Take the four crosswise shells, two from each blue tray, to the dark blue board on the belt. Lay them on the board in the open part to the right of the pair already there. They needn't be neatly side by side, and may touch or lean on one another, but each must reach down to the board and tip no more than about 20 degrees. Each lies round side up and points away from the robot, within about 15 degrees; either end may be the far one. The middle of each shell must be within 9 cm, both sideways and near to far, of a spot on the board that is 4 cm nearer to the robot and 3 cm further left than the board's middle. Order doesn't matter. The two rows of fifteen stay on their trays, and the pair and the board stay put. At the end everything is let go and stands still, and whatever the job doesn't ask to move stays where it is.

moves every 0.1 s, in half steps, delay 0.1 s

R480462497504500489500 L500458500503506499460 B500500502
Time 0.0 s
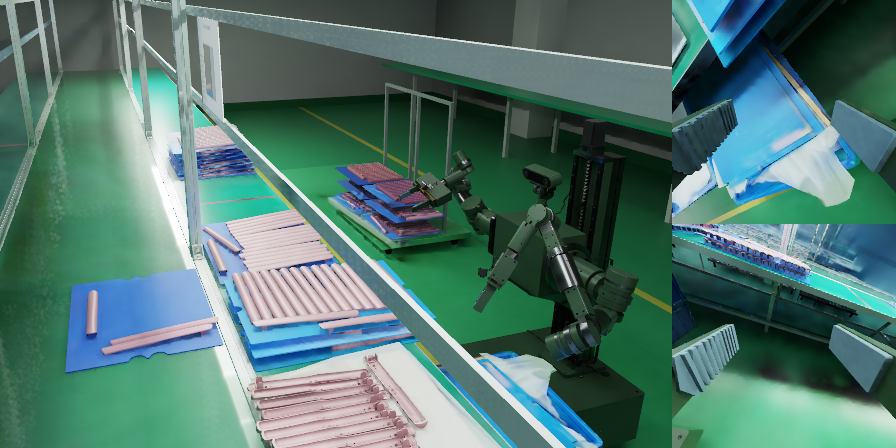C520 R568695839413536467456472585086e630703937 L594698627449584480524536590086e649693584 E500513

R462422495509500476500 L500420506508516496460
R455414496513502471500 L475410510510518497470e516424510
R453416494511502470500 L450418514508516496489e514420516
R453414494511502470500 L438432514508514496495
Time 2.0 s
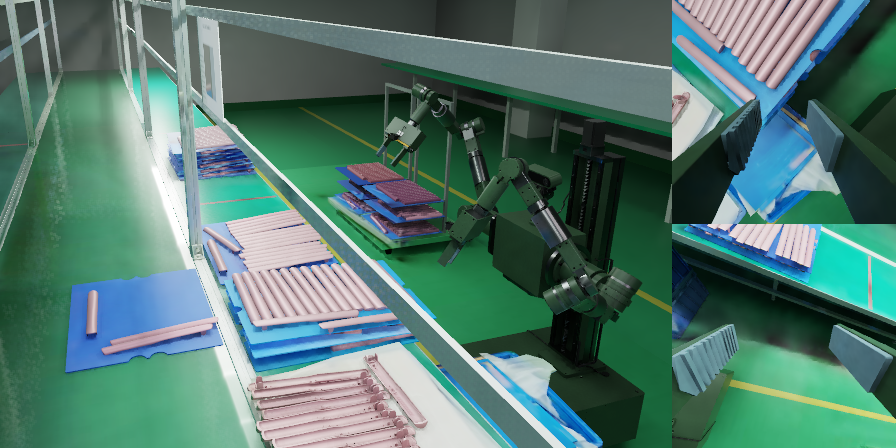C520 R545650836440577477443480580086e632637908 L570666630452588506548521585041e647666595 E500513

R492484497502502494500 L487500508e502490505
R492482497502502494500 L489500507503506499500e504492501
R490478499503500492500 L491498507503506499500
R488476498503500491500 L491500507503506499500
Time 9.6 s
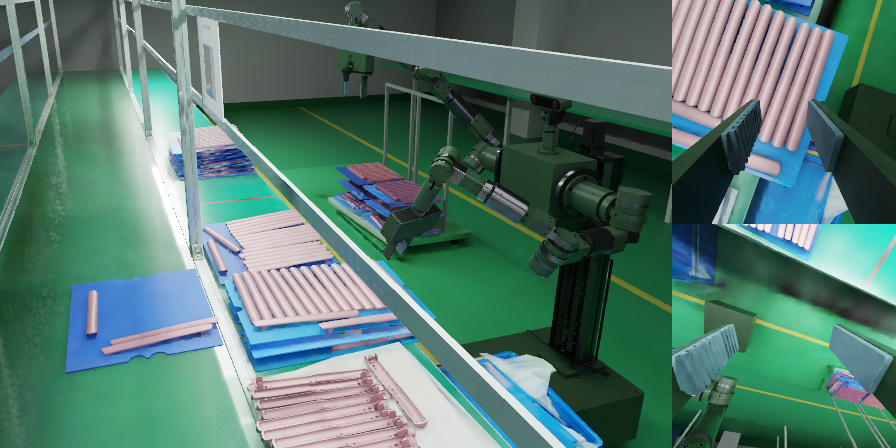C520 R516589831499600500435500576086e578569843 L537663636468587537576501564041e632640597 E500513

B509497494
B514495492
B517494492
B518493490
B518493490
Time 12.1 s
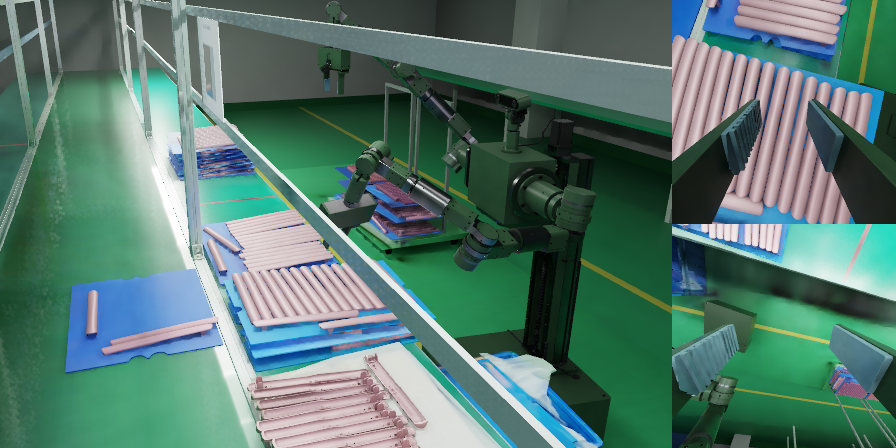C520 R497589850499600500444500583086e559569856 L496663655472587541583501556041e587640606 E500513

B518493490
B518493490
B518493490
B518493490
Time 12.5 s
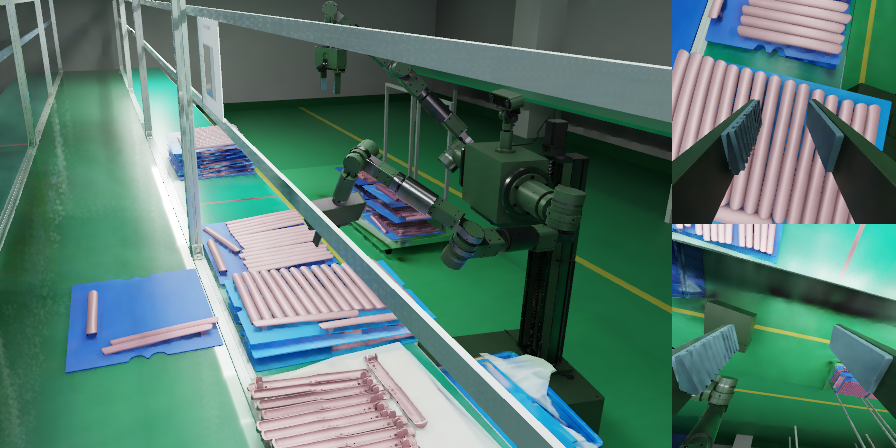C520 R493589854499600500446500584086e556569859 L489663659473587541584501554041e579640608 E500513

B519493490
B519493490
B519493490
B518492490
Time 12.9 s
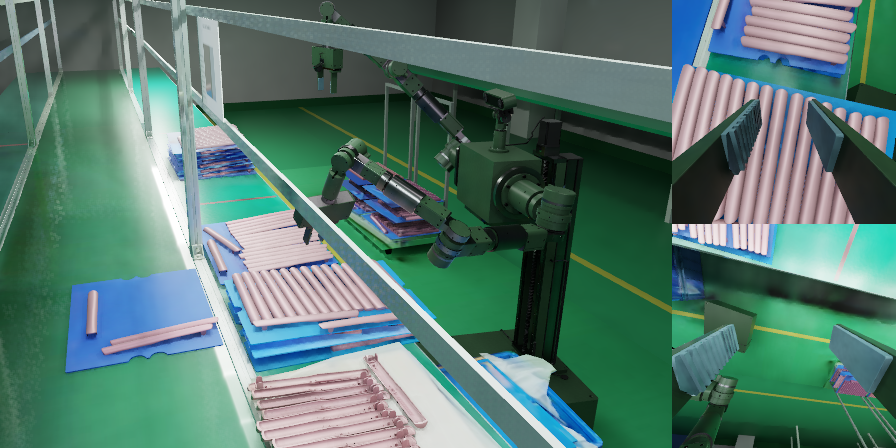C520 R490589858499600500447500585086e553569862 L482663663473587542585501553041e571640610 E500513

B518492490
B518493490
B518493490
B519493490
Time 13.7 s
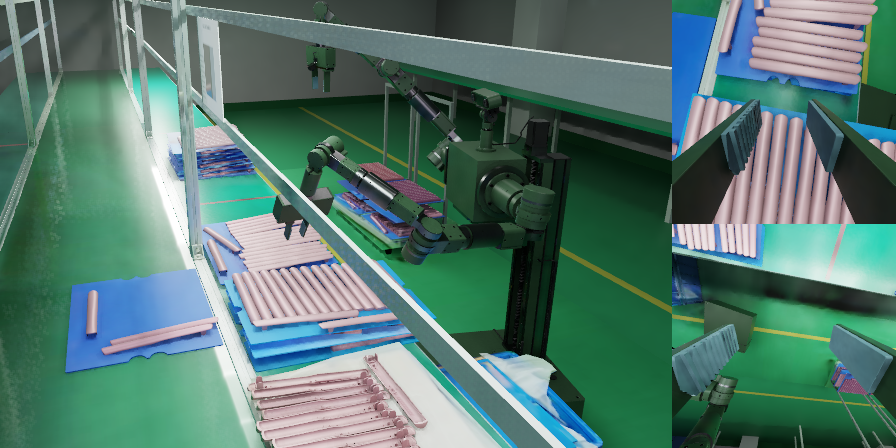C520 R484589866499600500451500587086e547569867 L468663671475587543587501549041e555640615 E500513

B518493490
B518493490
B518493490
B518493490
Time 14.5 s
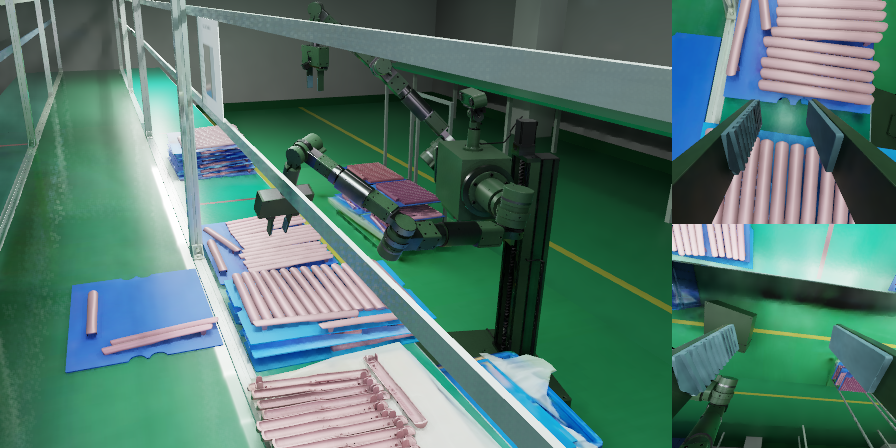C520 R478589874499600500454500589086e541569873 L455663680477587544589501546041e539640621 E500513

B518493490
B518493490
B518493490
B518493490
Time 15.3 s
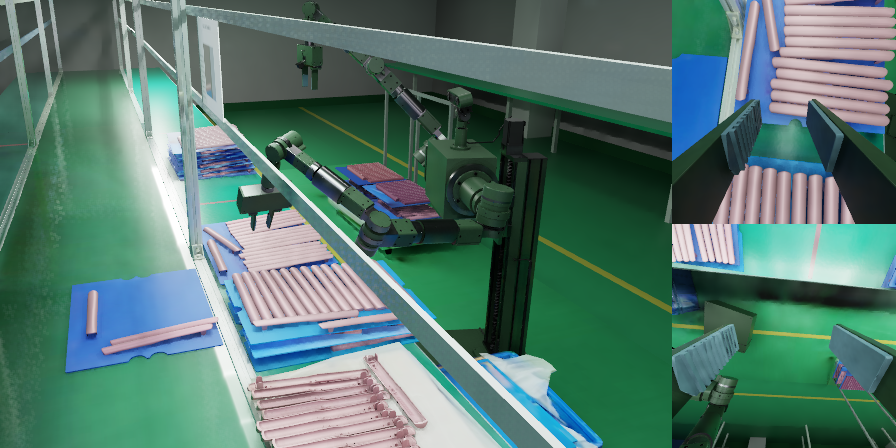C520 R473589883499600500457500591086e536569879 L442663690478587544591501542041e524640627 E500513

B519493490
B519493490
B519493490
B518493490
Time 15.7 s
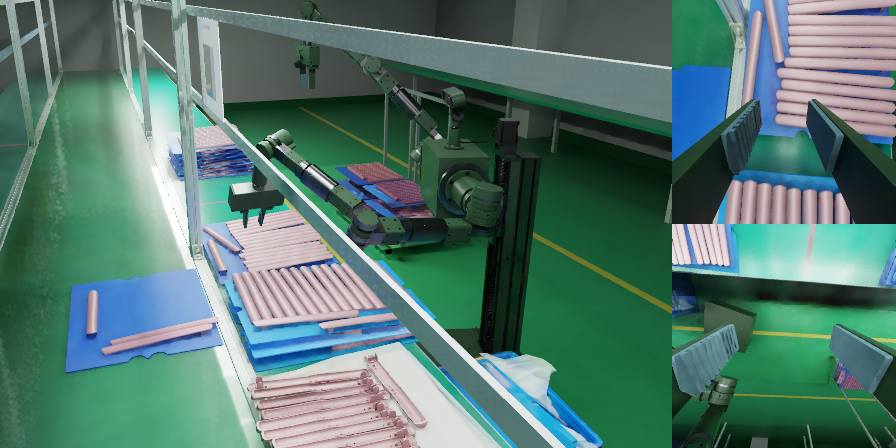C520 R470589887499600500459500591086e533569882 L436663695479587545591501541041e516640631 E500513

B518493490
B518493490
B518493490
B518493490
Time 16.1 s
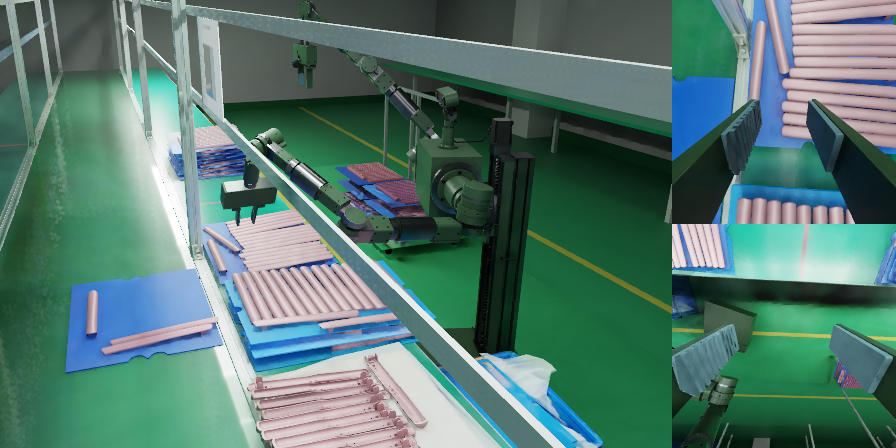C520 R468589892499600500461500592086e531569885 L430663700480587545592501539041e509640634 E500513

B519493490
B519493490
B519493490
B518493490
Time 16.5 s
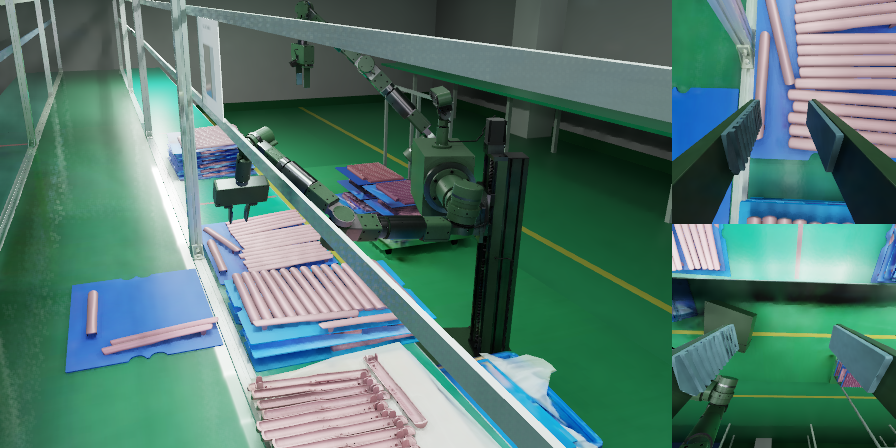C520 R466589896499600500463500593086e528569888 L423663705481587546593501537041e502640638 E500513

B518493490
B518493490
B518493490
B519493490
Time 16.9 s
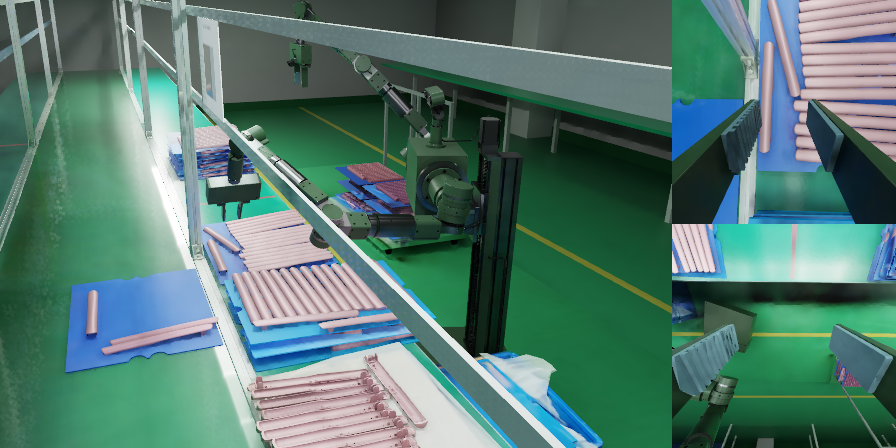C520 R463589900499600500465500594086e526569892 L417663710482587546594501535041e494640642 E500513

B519493490
B519493490
B518493490
B514495492
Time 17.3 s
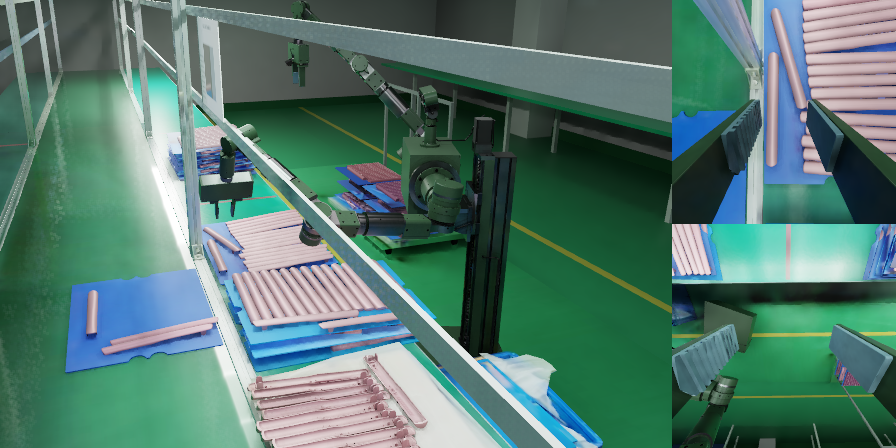C520 R461589905499600500467500594086e523569895 L411663716483587546594501533041e487640645 E500513

B509497495
hold
hold
hold
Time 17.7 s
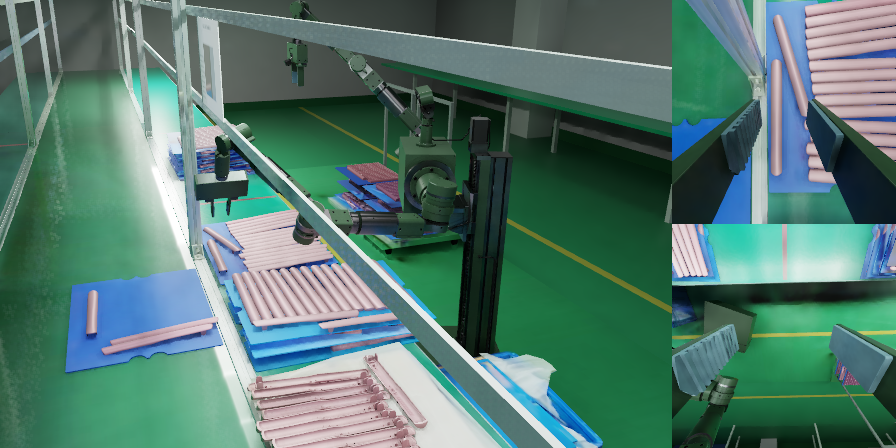C520 R460589907499600500468500595086e522569897 L408663719483587547595501532041e483640648 E500513

hold
L496510502e502498498
L490532508e504494492
L484560510e508488484
L480578503e509486480
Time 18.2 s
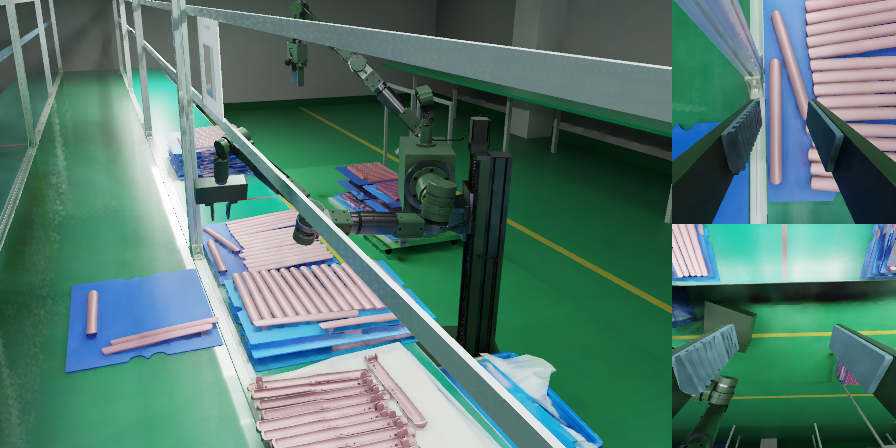C520 R460589908499600500468500595086e522569897 L407669721484587546595501531041e483639647 E500513

L482574494e510486482
L488550492500498500500e508492486
L494520496e504496492
hold
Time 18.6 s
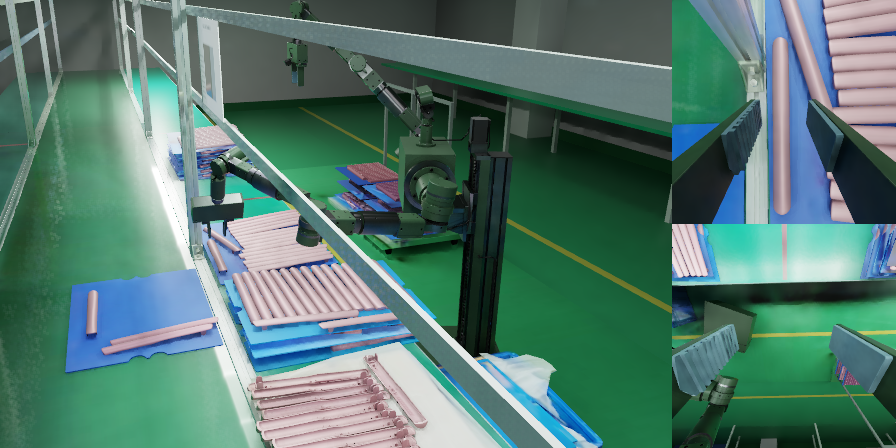C520 R460589908499600500468500595086e522569897 L404682721484587546595501532041e485637645 E500513

hold
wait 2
L500510498
L502522498
L502530498
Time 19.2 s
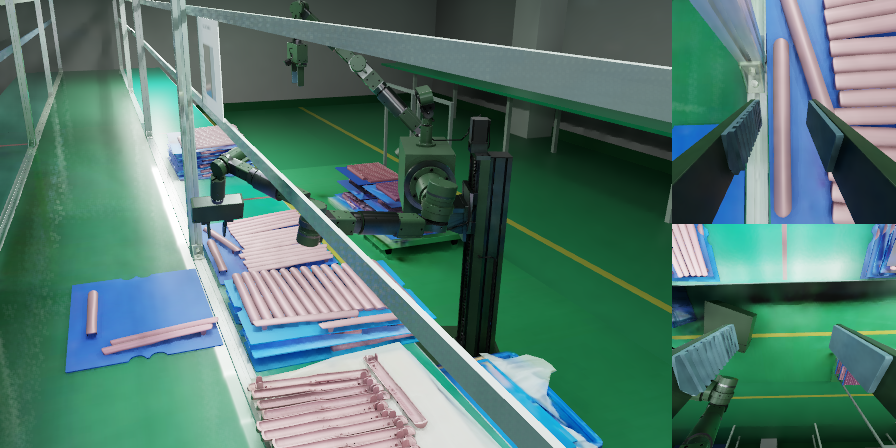C520 R460589908499600500468500595086e522569897 L404683721483587547595501532041e485637644 E500513

L500530496
L500520498
L500520498
L500524498500498500500
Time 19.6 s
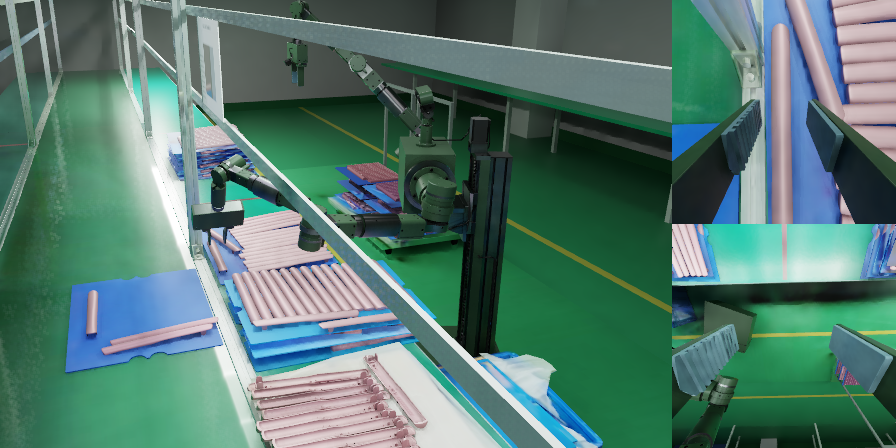C520 R460589908499600500468500595086e522569897 L404688720484587547595501532041e485640643 E500513

L500528498
L500528500
L500520500
L500520500
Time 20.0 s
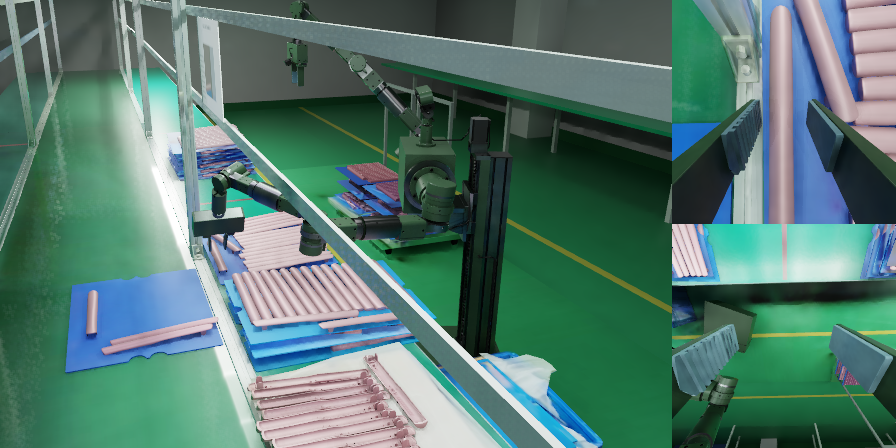C520 R460589908499600500468500595086e522569897 L404693720483587546595501533041e485643642 E500513

L500526500
L500522498
L500518500
L500518500
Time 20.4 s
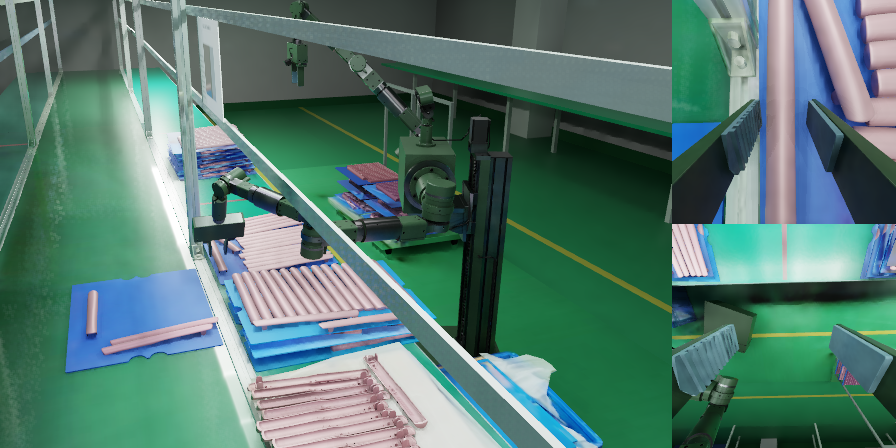C520 R460589908499600500468500595086e522569897 L404698720483587546594501533041e485645642 E500513

L500514500
L500508500
L500502500500500500468
L500502500500500500468
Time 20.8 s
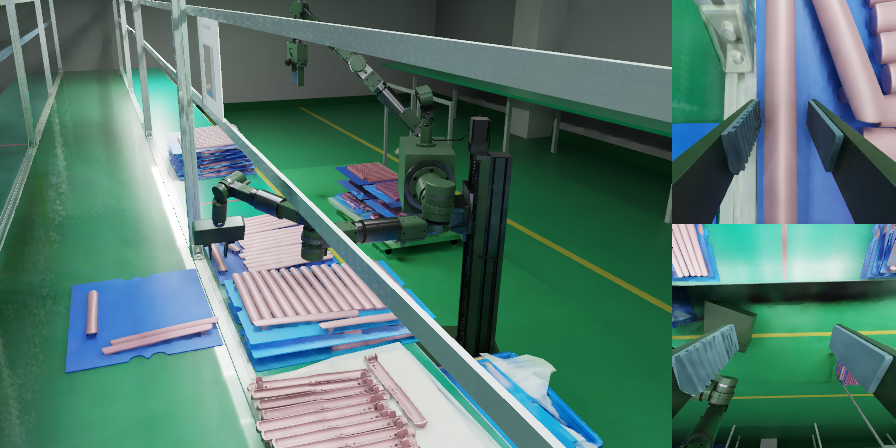C520 R460589908499600500468500595086e522569897 L404700720483587546594501533034e485646642 E500513

L500500498500500500483
L500500498500500500485
L500500500500500500485
L500500500500500500485
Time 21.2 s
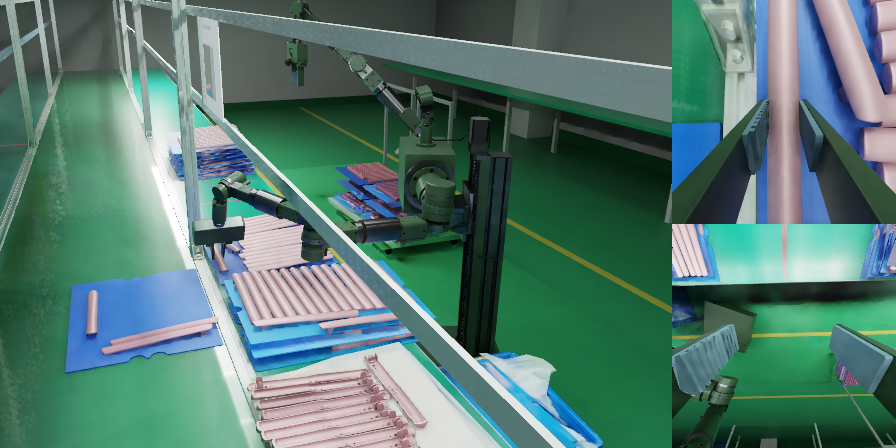C520 R460589908499600500468500595086e522569897 L404700720483587546595501533025e486646641 E500513

L500458500
L500416500
L532412481502484502490
L567432462500468500490
L576438444500464500490
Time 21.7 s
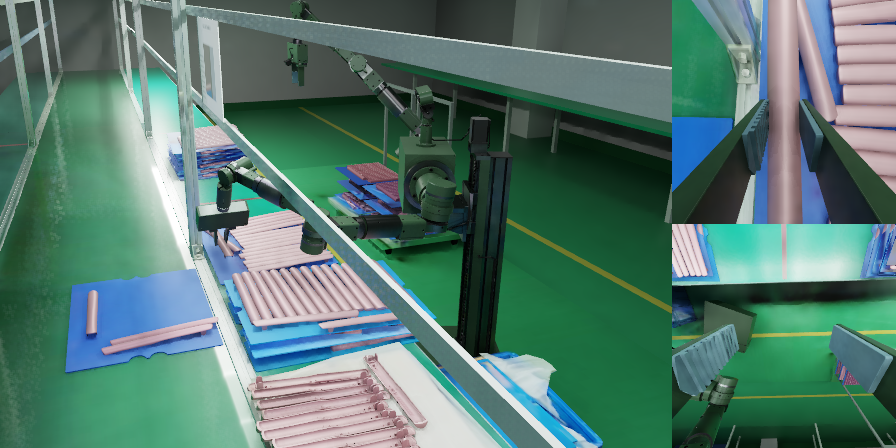C520 R460589908499600500468500595086e522569897 L409687719480587545592500540025e488640637 E500513

L578436447500464502490
L543462469500480502490
L510488490
hold
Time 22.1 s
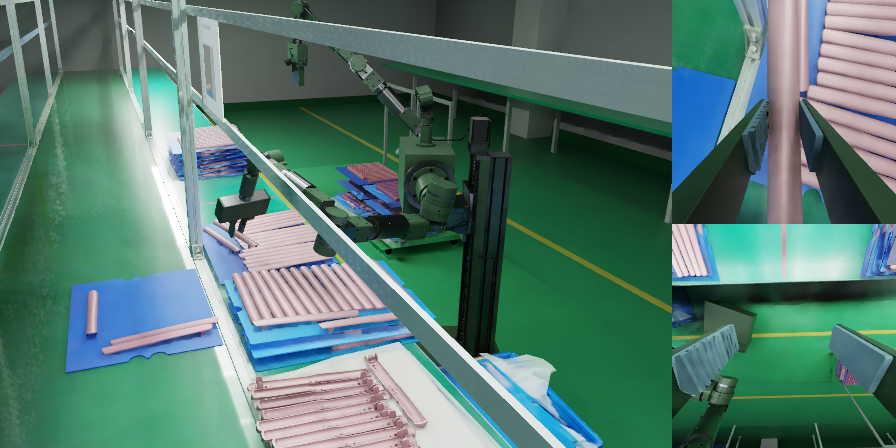C520 R460589908499600500468500595086e522569897 L421677710471587541582500558025e498635623 E500513

hold
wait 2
L488502492500494500490e498500502
L455506471500476498490e494506506
L418516438500456498490e488512512
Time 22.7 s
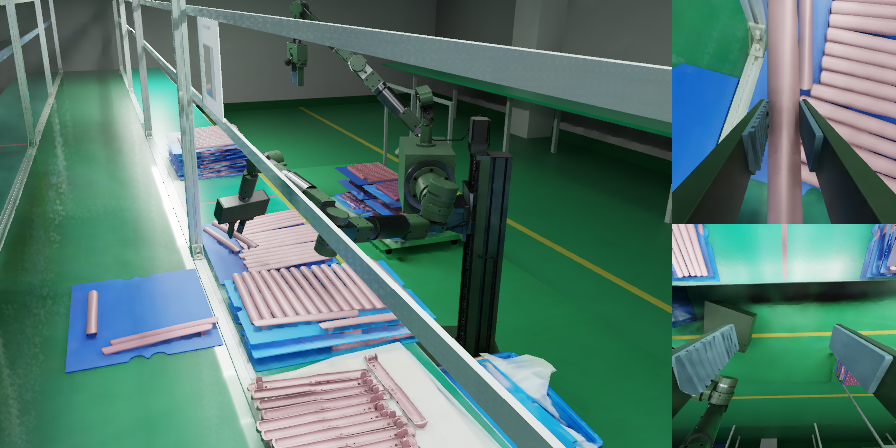C520 R460589908499600500468500595086e522569897 L418678708469587539579500562025e498636623 E500513

L392526409500440496490e484518516
L379534381500428496490e481522523
L380542361500420496490e479528525
L392548341498416498490e479530527
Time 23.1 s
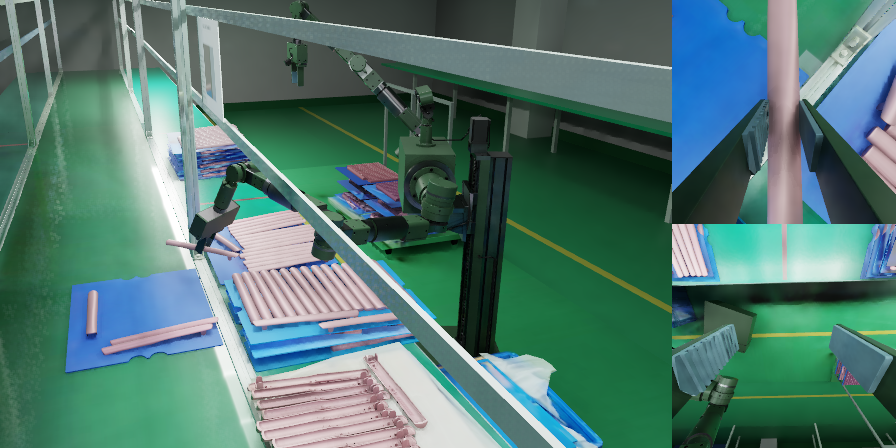C520 R460589908499600500468500595086e522569897 L395683686457587522541498591025e495640627 E500513

L412550336496418500490e481530525
L434546344496426502490e485528522
L456540363496438502490e487524520
L475530395496452502490e490520516
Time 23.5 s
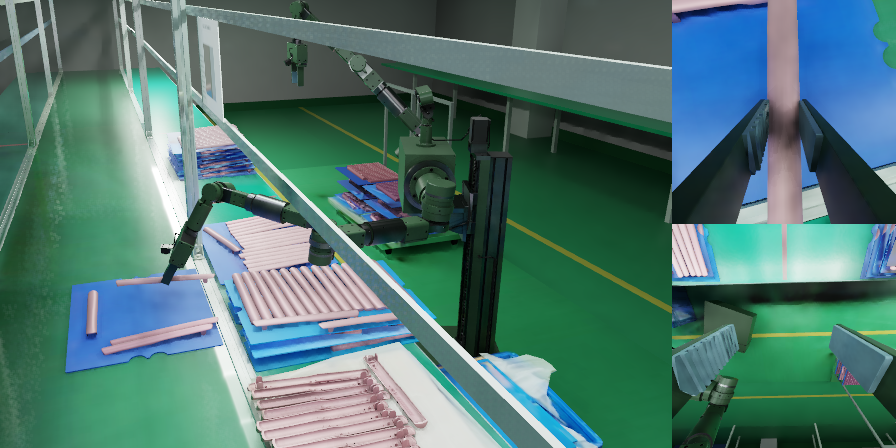C520 R460589908499600500468500595086e522569897 L378692652452587493484499599025e491645632 E500513

L488518438498472502490e494512508
L497506478498490502490e500504502
L500500496
hold
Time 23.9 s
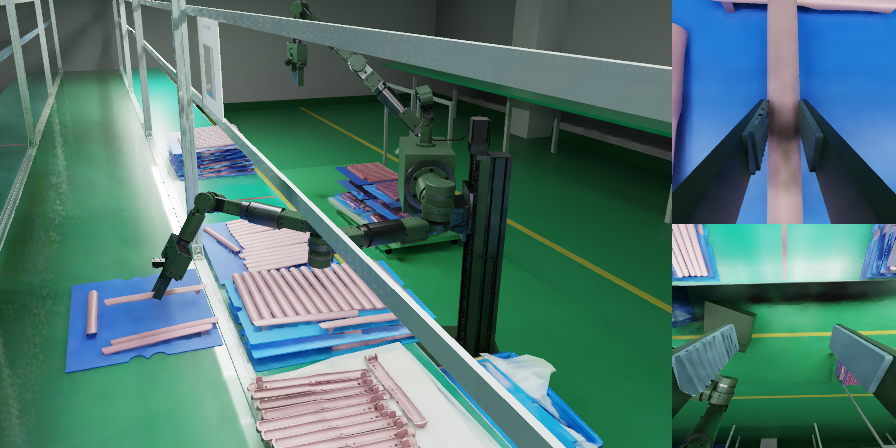C520 R460589908499600500468500595086e522569897 L376696641453587483466500594025e490648633 E500513

hold
hold
L504510500
L506522502
L508528502500502500490
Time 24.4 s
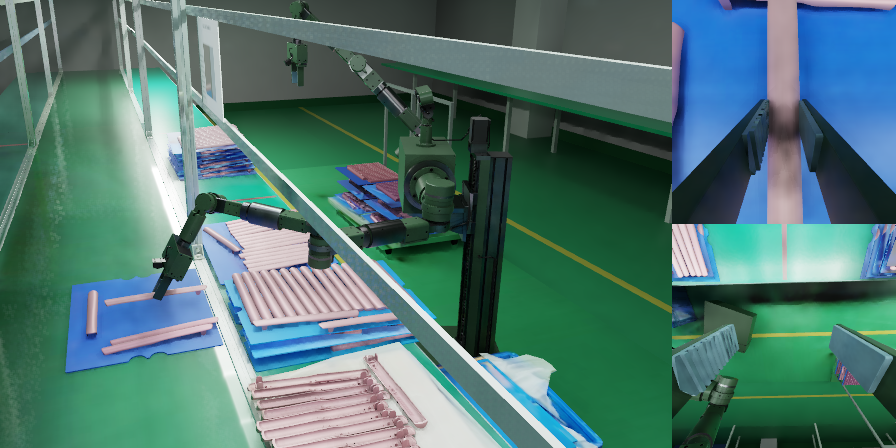C520 R460589908499600500468500595086e522569897 L376697642453586483466501594025e490648633 E500513

L506518500
L502516500
L500518500
L502514500
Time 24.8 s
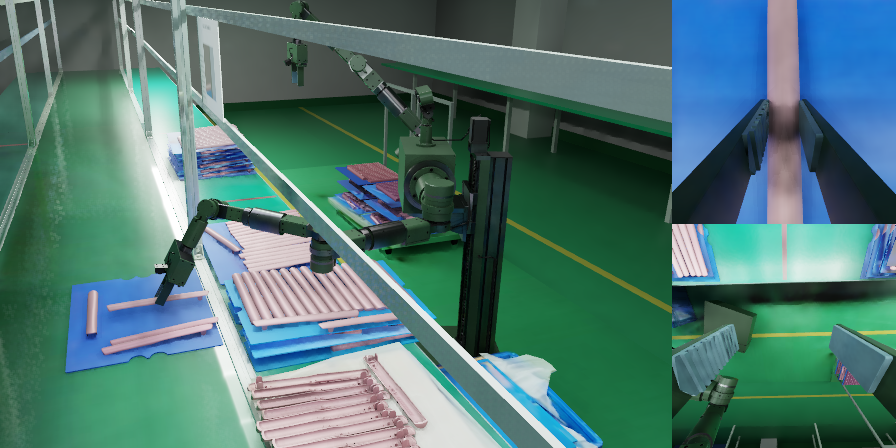C520 R460589908499600500468500595086e522569897 L377702642453586483467501594025e491650632 E500513

L500508500
L500504500500500500514
L500502500500500500509
hold
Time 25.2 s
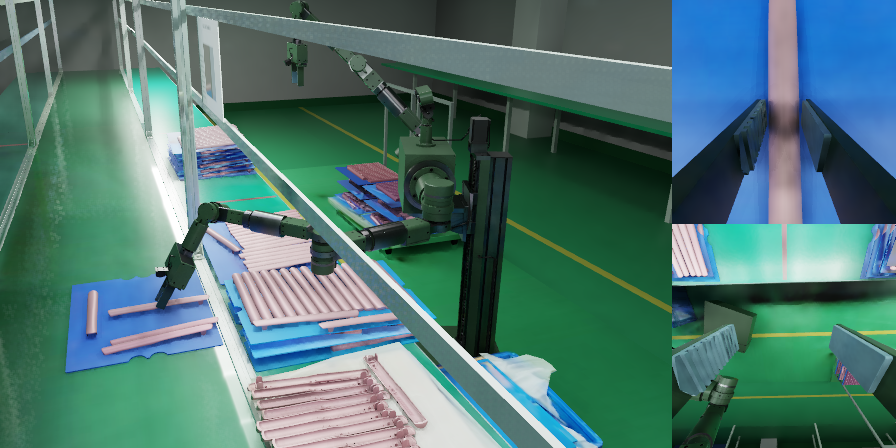C520 R460589908499600500468500595086e522569897 L377703642453586483467501595034e491651632 E500513

hold
hold
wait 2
L500468500
L500434500
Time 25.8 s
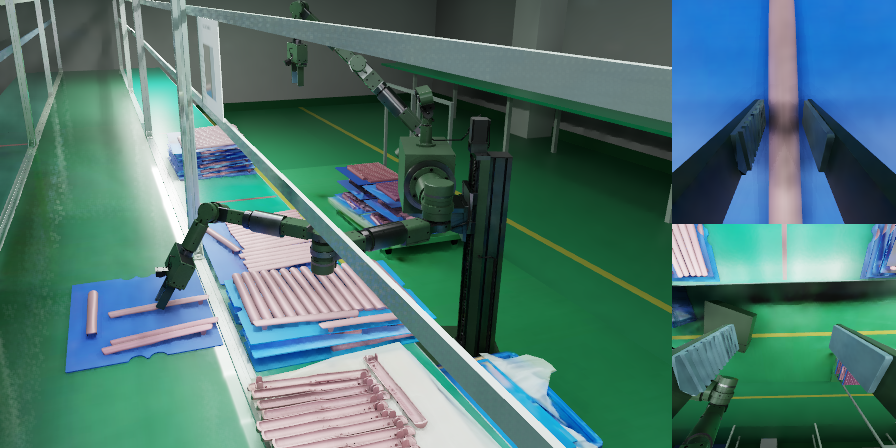C520 R460589908499600500468500595086e522569897 L377703642453587483467501595034e492651631 E500513

L536426513502516500507
L575434524502532500507
L591438517500536500500
L591440519500536500500
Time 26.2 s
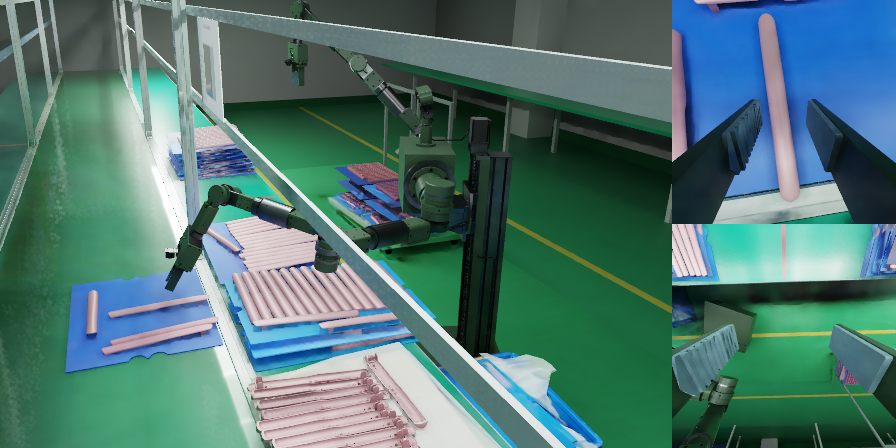C520 R460589908499600500468500595086e522569897 L386689647451587491483501599041e497647623 E500513

L591440521500536500500
L591438523500536500500
L550462510500520502500
L512488500
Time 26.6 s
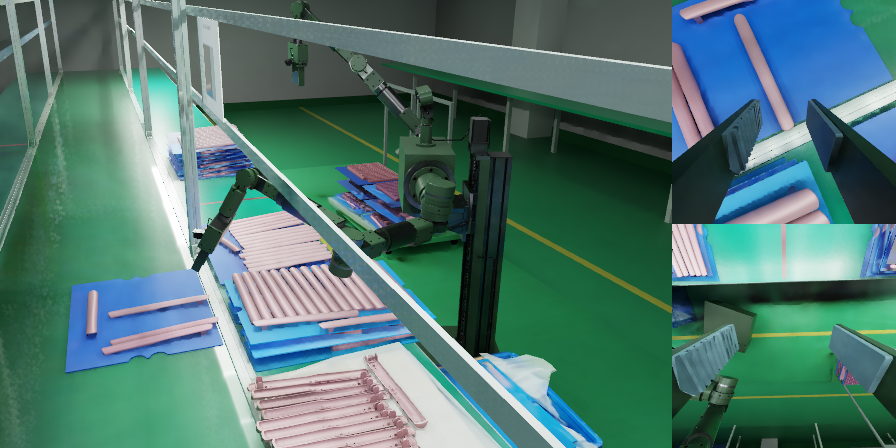C520 R460589908499600500468500595086e522569897 L404678651450587503508501600041e508645612 E500513

hold
hold
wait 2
L493502526502508500500e490498508
L477506599502528502500e463494533
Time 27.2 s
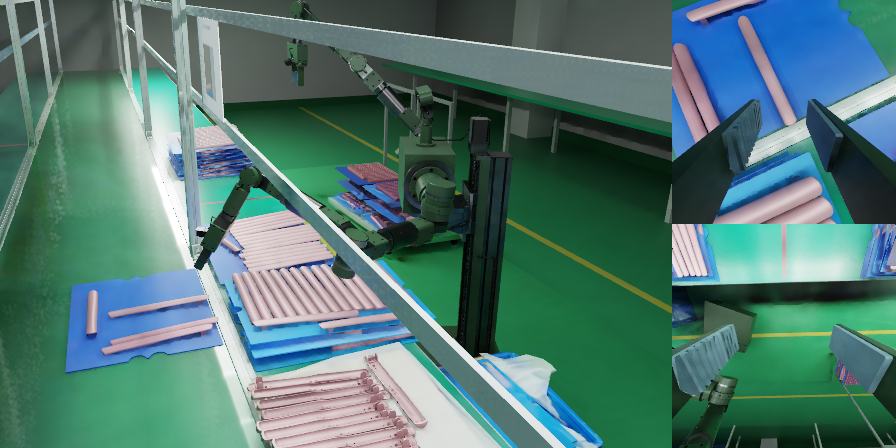C520 R460589908499600500468500595086e522569897 L405677651450586504509501600041e509645612 E500513

L463508687504552504500e434492564
L465510759506570506500e414490592
L482510799506578510500e409488612
L506510804508576512500e417490620
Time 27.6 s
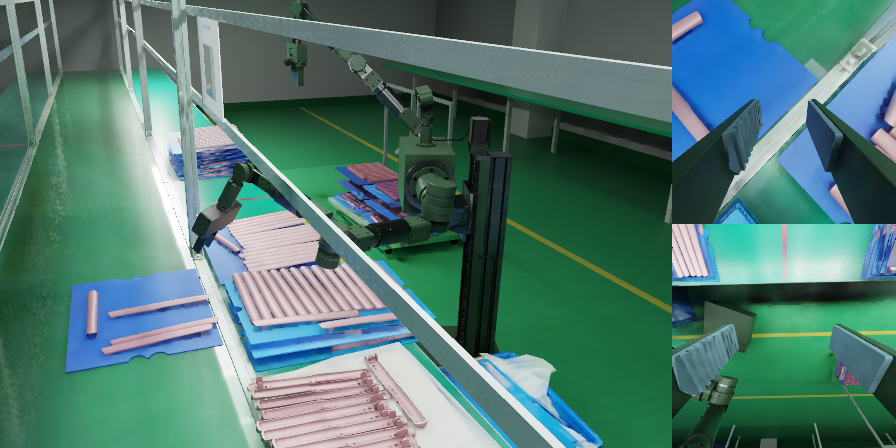C520 R460589907499600500468500595086e522569897 L399678692453584527549499587041e497643625 E500513

L527508777510568512500e431492616
L536504717508554510500e451494597
L528502631504532506500e472498563
L512502554502512502500e489498526
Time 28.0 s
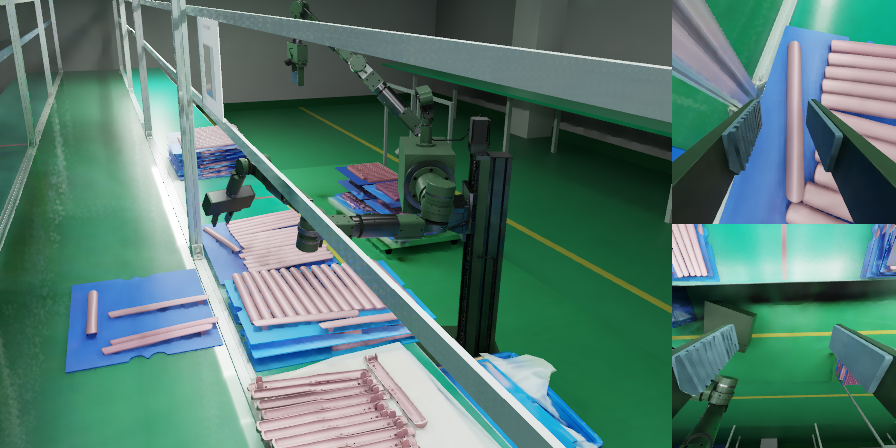C520 R460589908499600500468500595086e522569897 L403680746464578551583501556041e483642646 E500513

L502500510
hold
hold
hold
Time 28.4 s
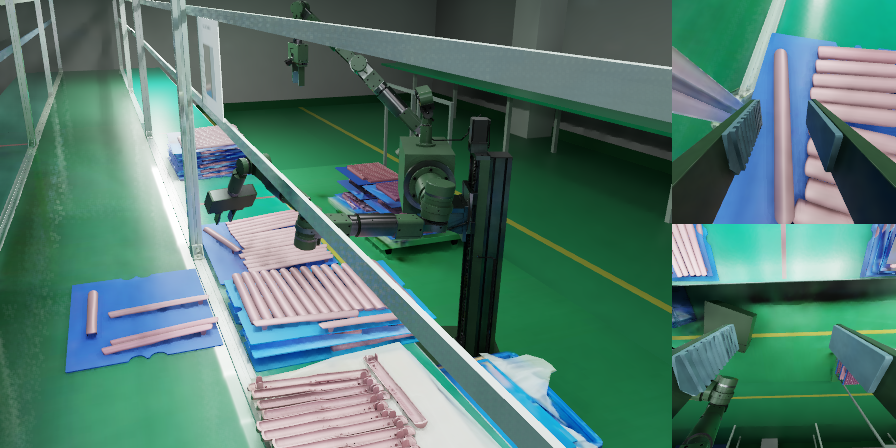C520 R461589908499600500468500595086e522569897 L404680750466578553584501554041e482642649 E500513

hold
L498510504
L496524506
L498528506500498500500
L498528504
L498520504
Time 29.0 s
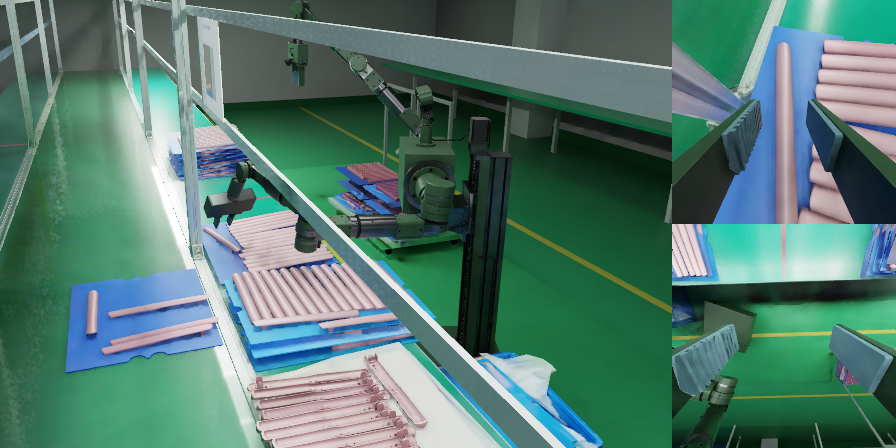C520 R461589908499600500468500595086e522569897 L403684750465578552584501555041e481644649 E500513

L498520502
L498526502500498500500
L500530502
L500528502500498500500
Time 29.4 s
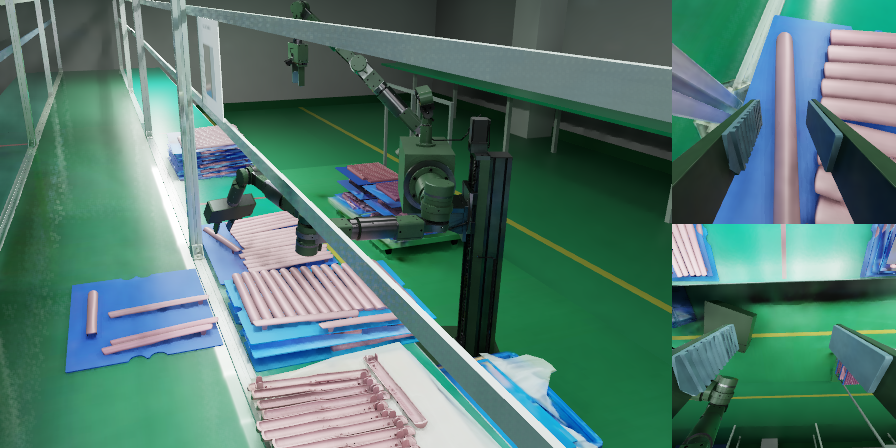C520 R461589908499600500468500595086e522569897 L403689750465578552583501556041e481646650 E500513

L500520500
L500520500
L500524500
L500522500
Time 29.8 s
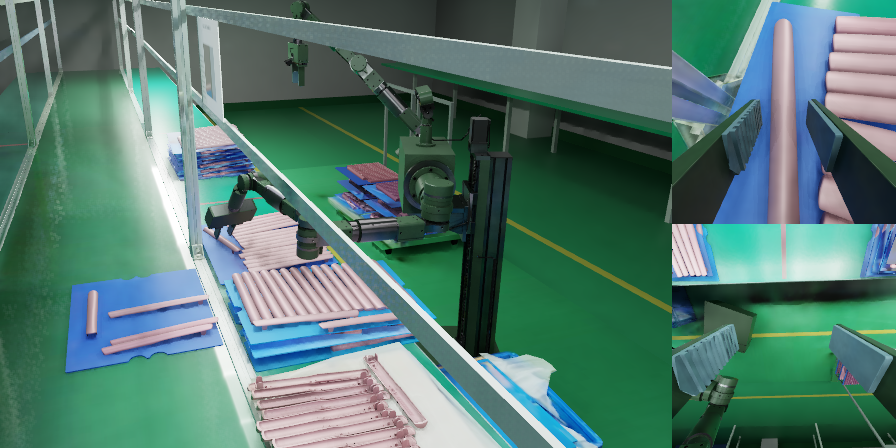C520 R461589908499600500468500595086e522569897 L403694751464578552583501556041e481649650 E500513

L500516500
L500516500
L500512500
L500508500
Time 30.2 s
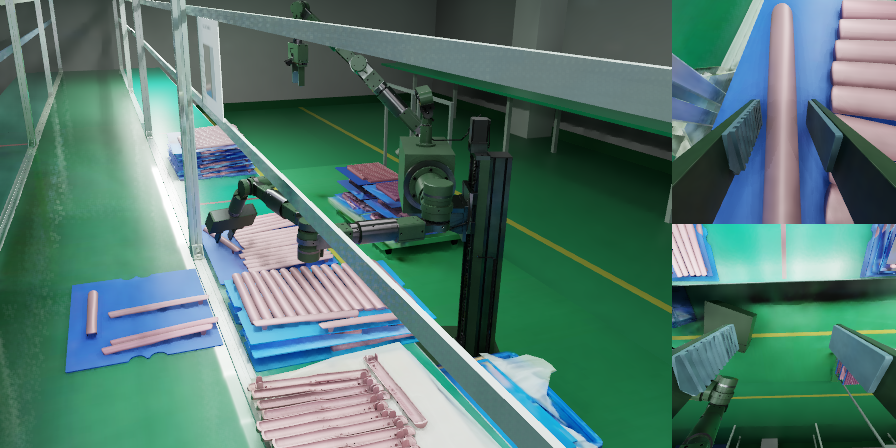C520 R461589908499600500468500595086e522569897 L403698751464578552583501556041e481651650 E500513

L500504500500500500468
L500502500500500500468
L500500500500500500483
L500500500500500500484
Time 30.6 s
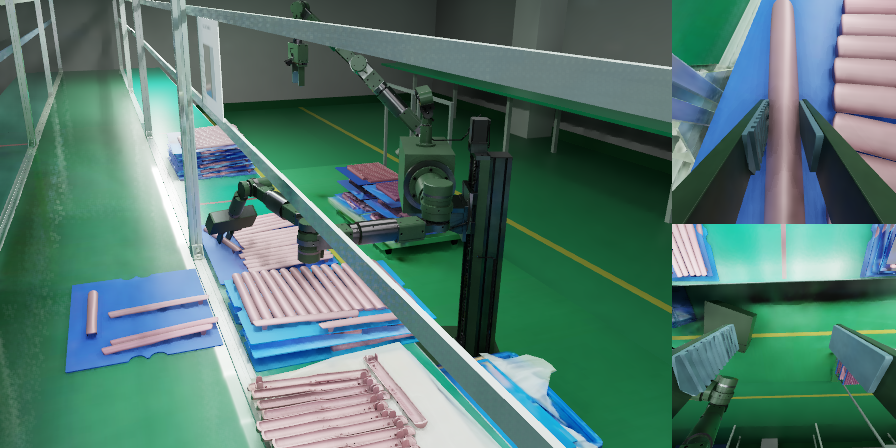C520 R461589908499600500468500595086e522569897 L403699751464578552583501556025e481651650 E500513

L500498500500500500485
L500498500500500500485
L500458500
L500416500
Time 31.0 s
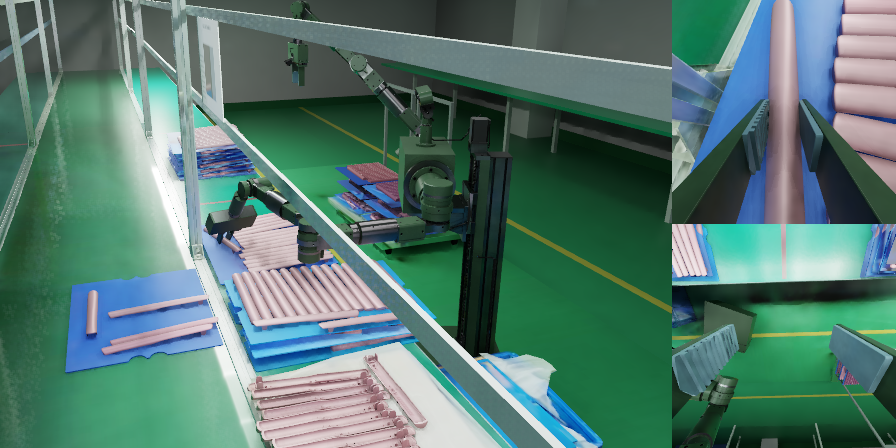C520 R461589908499600500468500595086e522569897 L403698751465578551583501556025e482650649 E500513

L525412471500484500490
L552430442500468500490
L558438424498464502490
L558438426498464502490
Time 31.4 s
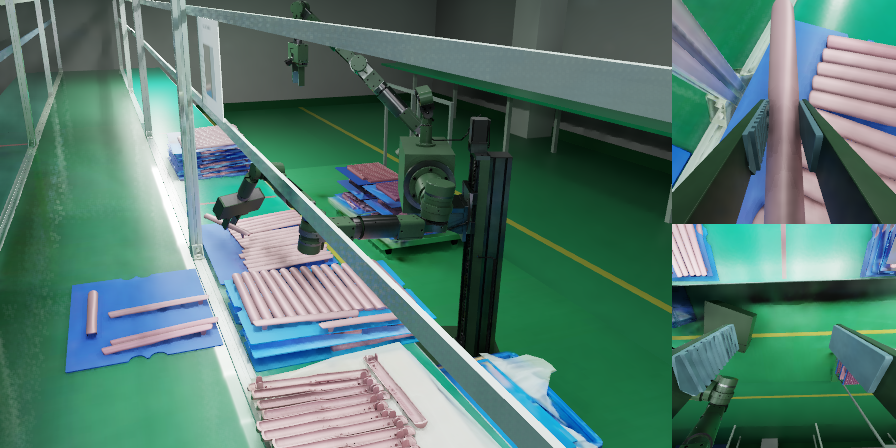C520 R461589908499600500468500595086e522569897 L410682744458578546573499568025e485641642 E500513

L560438426498464502490
L560438428500464502490
L560436428500464502490
L560436428498464502490
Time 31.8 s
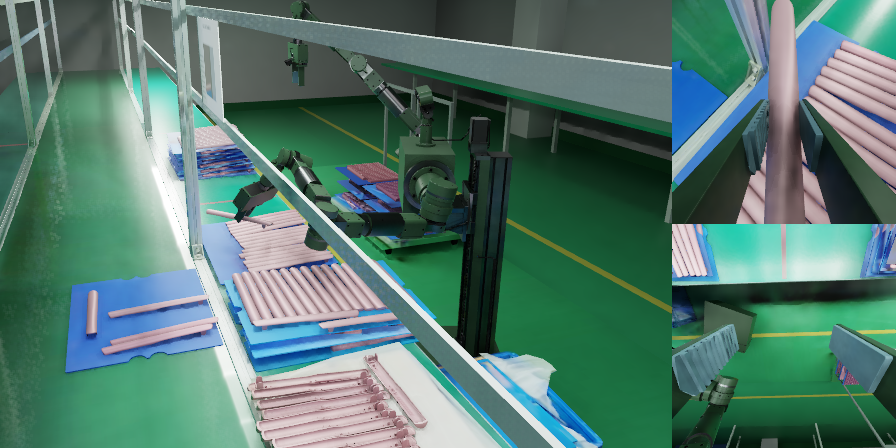C520 R460589908499600500468500595086e522569897 L424670729447578532552500586025e492634631 E500513

L535462459498480502490
L508486488
hold
hold
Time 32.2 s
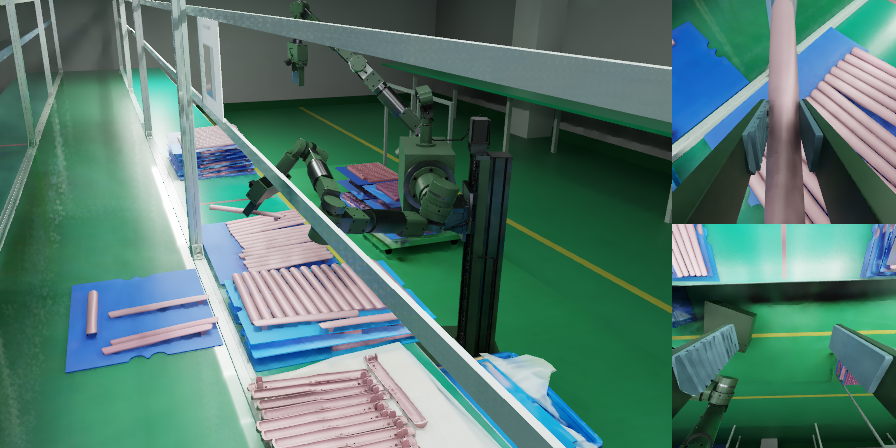C520 R460589908499600500468500595086e522569897 L430663721442578525540501591025e496629626 E500513

hold
L488502496502496500490e500502500
L453510479504486498490e496508502
L413520453506476498490e492516504
L380534426508466496490e490524506
L361550394506456496490e488530508
